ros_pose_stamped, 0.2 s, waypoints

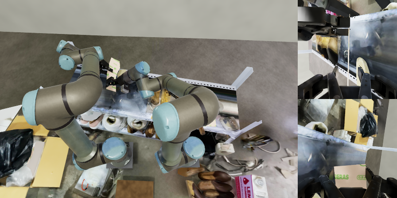R 394 269 713, 4 71 -71, -4 71 70, 76. L 504 293 740, -3 -71 -70, 3 70 -71, 50. Camera -174 44 1605, 48 -2 -88, -1 -100 2
right_pose: {position: {x: 0.3936, y: 0.2688, z: 0.7132}, orientation: {x: -0.012, y: 0.924, z: 0.381, w: 0.028}}
right_gripper: {position: 0.0758}
left_pose: {position: {x: 0.5039, y: 0.2926, z: 0.7404}, orientation: {x: -0.021, y: -0.922, z: 0.386, w: 0.008}}
left_gripper: {position: 0.0498}

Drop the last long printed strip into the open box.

right_gripper: {position: 0.0656}
left_pose: {position: {x: 0.5038, y: 0.2925, z: 0.7405}, orientation: {x: -0.021, y: -0.922, z: 0.386, w: 0.007}}
left_gripper: {position: 0.0102}
